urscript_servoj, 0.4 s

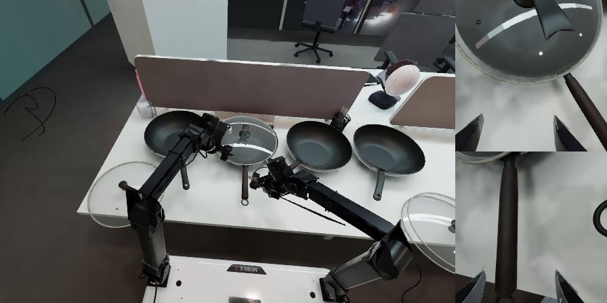R joints 40 89 72 -37 -3 50, 309 -37 143, 38 41 -83, -7 -88 -46, 61. L joints -21 103 102 -54 6 6, 428 125 210, 48 -29 -83, -47 -88 4, 61. Camera -113 72 874, 63 2 -78, 7 -100 2
servoj([0.6898, 1.5617, 1.2521, -0.6479, -0.0515, 0.8656]) # right
rq_move(79) # right
servoj([-0.3606, 1.7890, 1.7791, -0.9454, 0.0968, 0.1042]) # left
rq_move(77) # left

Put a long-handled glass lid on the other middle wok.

servoj([0.5973, 1.3841, 1.0877, -0.6469, 0.0358, 0.8730]) # right
rq_move(76) # right
servoj([-0.4949, 1.8546, 1.7862, -0.8537, 0.0600, 0.0227]) # left
rq_move(75) # left
